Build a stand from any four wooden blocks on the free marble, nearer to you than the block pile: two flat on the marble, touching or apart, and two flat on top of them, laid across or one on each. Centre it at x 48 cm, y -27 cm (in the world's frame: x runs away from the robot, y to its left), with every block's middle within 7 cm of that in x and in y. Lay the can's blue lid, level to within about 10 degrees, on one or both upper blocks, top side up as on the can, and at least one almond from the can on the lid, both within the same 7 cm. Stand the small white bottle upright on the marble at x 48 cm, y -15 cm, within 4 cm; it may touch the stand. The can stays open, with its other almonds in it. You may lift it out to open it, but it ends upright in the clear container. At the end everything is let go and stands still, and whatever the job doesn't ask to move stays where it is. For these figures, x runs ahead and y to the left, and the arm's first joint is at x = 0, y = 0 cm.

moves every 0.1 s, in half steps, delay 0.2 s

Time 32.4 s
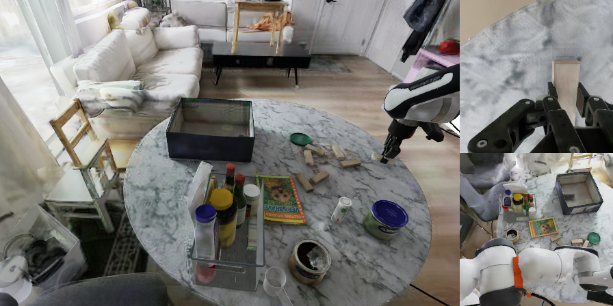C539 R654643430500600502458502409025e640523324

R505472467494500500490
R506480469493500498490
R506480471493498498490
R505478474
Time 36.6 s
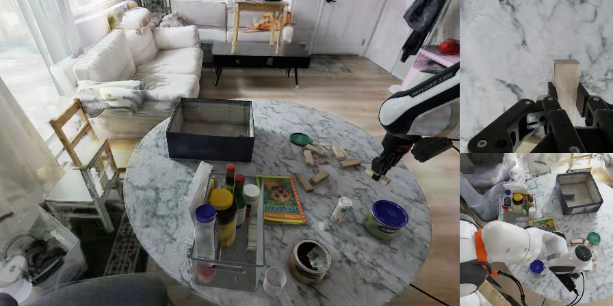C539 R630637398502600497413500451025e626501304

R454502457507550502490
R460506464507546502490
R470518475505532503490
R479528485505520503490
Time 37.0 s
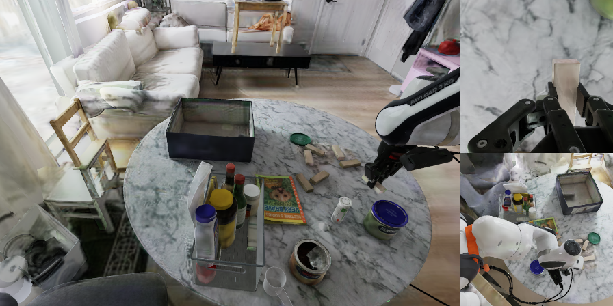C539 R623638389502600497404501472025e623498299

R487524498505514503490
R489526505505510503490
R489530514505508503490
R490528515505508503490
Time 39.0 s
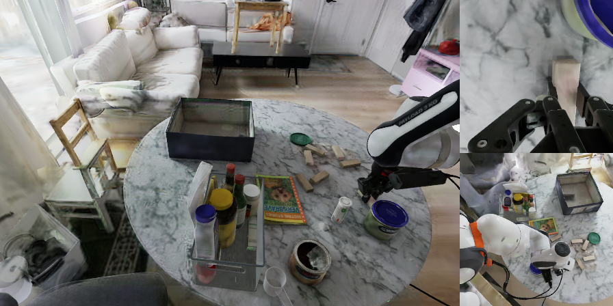C539 R620648383502600498402501482025e620501301

R493510525505502503490
R493510525503502503490
R492510523
R492510523
R492510523
R492510523
R492510523
R492508523
R495508520
R498508513
R498508509
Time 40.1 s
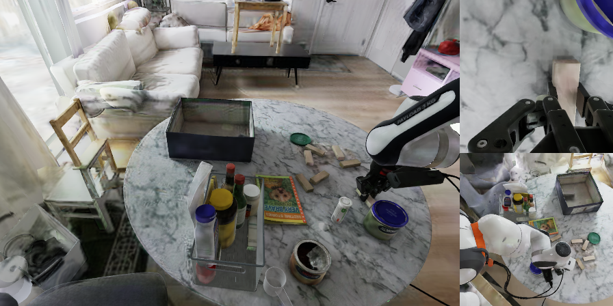C539 R619648384500600499401500483025e620501301

R499508504
R499508504
R499508504
R499508504
R499508504
R499508504
R501508502
R501508502
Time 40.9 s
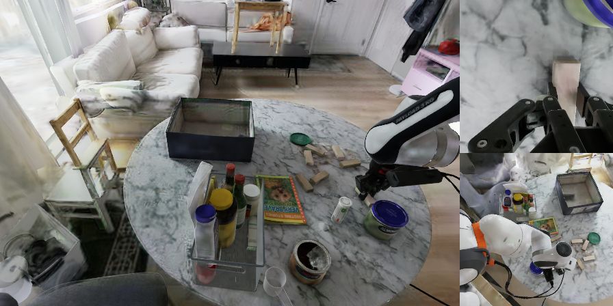C539 R619648386500600499401500483025e620502302

R500508500
R502508499
R502508499
R501508498
R501508498
R501508498
R501508498
R501508498
R501508498
R501508498500502500514
R501508498500502500512
R501508498500500500512
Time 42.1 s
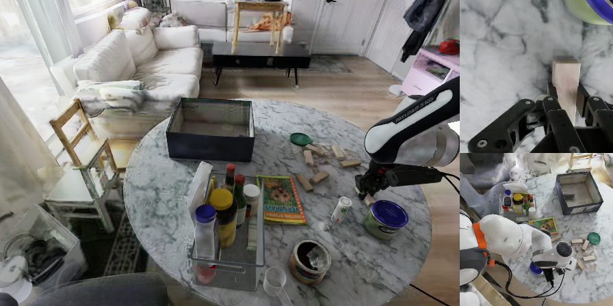C539 R619648386500600500401500483025e620502302

R504506499
R508506498
R508506498
R508506498
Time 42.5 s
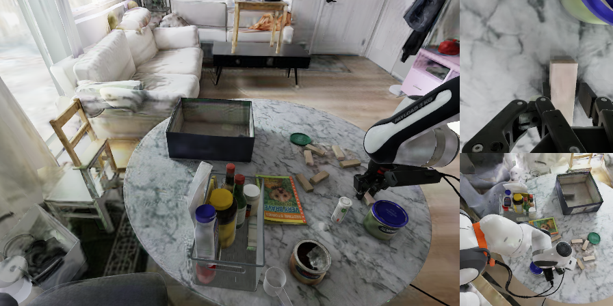C539 R618649386499600500401499484037e620502302

R508506498
R508506498
R508506498
R508506498
R508490498
R506476498
R502434501
R499392504
R486386508499514498516
R471394507498530499516
R458424506496544499513
R454452507496550499500
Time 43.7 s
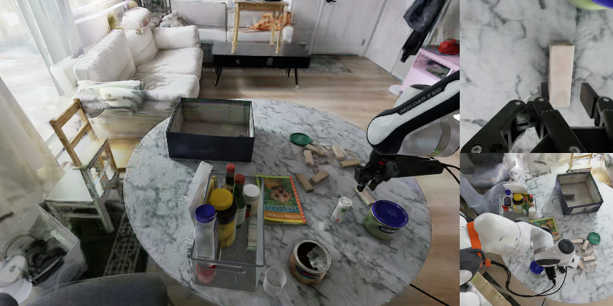C539 R617641390500600502401500486045e621499299

R454470513495554497500
R454478520495556497500
R452484527494558495500
R451486531495558497500
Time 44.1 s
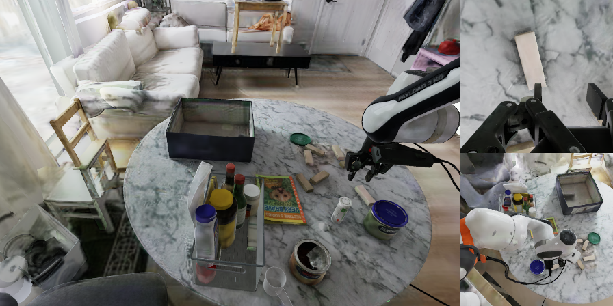C539 R609635392498600502400498509053e619498297

R447486532495560497500
R447486534495560497500
R447484534495560497500
R447484534495558497500
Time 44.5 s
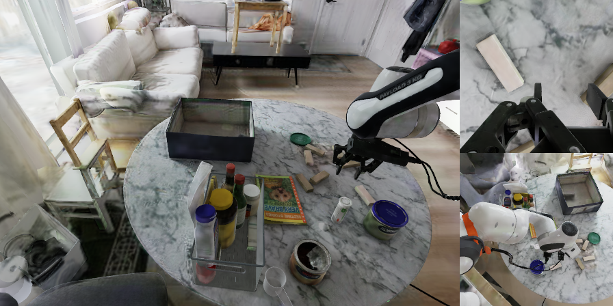C539 R602635396499600502405498532053e615501298

R449482534495556497500
R455482532495552497500
R464482525495544497500
R471480521495538497500
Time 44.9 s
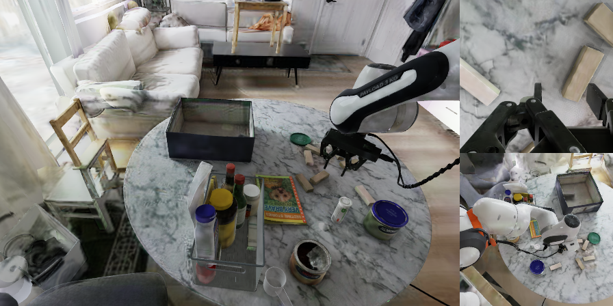C539 R592635402499600502420498559053e609507301

R478480517495532497500
R481478514497528497500
R482476509497526497500
R483476507497524497500
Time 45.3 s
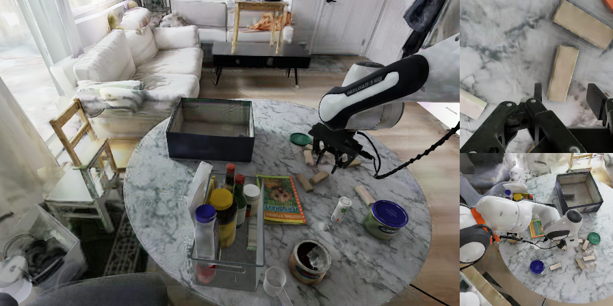C539 R587636406499600501431498572053e606511302

R488476501495518497500
R490476503495518497500
R490476503495518497500
R492476502495516497500
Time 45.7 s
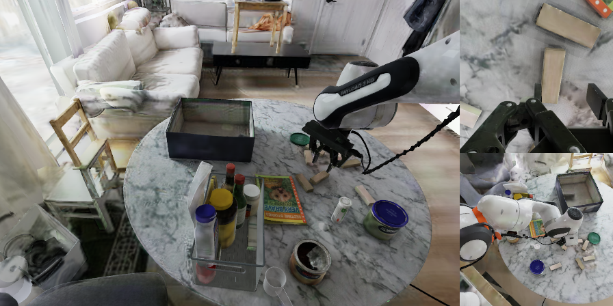C539 R585636407499600502437498578053e604513303

R496474499497512497500
R497474497497510497500
R500474494497508497500
R500474494495508497500
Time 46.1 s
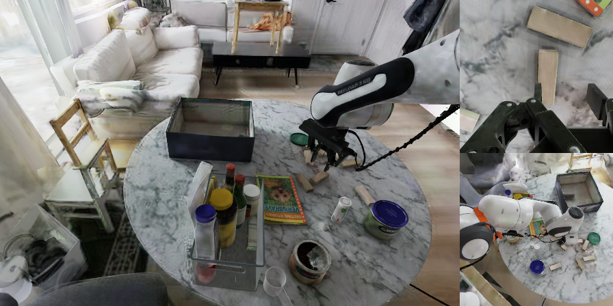C539 R584636409499600501441498580053e604514304

R502474493495506497500
R502474493495506497500
R502474493497506497500
R502474493497506497500
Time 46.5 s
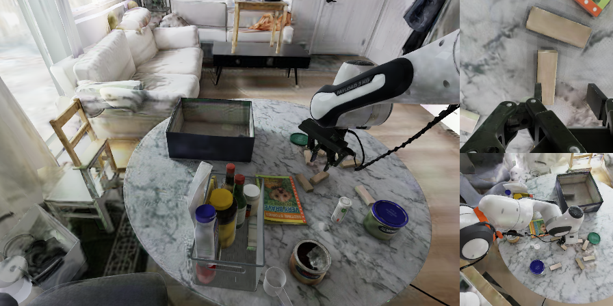C539 R583636409499600501441498581053e603514304

R502474493497506497500
R502474493497506497500
R502474493497506497500
R502474493497506497500
R500478494498504499500
R500482494
R500488494
